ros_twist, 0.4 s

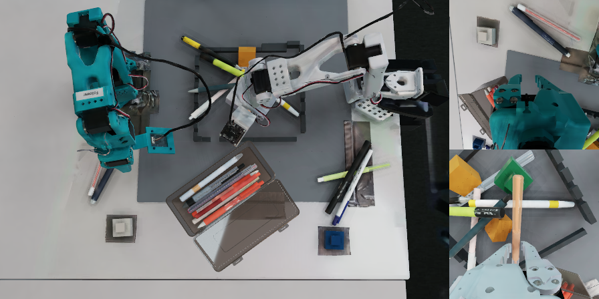R -57 -22 46, -2 8 -100, -54 -84 -6, 10. L -169 184 111, -17 -2 -99, 96 22 -17, 18. Camera -255 -14 863, 15 5 -99, 6 -100 -4

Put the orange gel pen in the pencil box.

right_twist: {linear: {x: 0.000, y: -0.001, z: 0.027}, angular: {x: 0.00, y: 0.00, z: 0.00}}
right_gripper: {position: 0.000}
left_twist: {linear: {x: 0.004, y: 0.006, z: 0.003}, angular: {x: 0.00, y: -0.04, z: -0.09}}
left_gripper: {position: 0.018}
